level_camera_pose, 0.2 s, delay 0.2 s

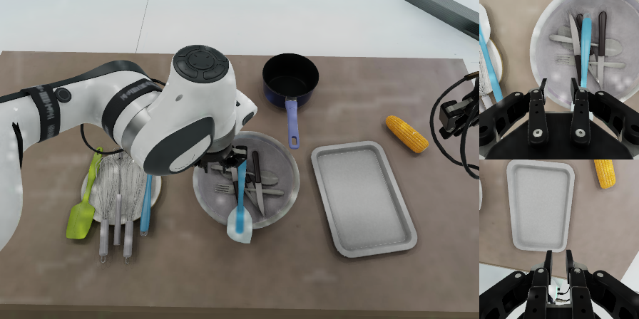R 389 477 298, 0 100 0, 98 0 22, 20. L -53 629 293, -2 100 5, 100 2 -2, 38. Camera 790, 0 89 45, 100 0 0
R597619324500600500598500522020 L487657323498600505600502498038

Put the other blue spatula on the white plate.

L500672328500600499600500497038
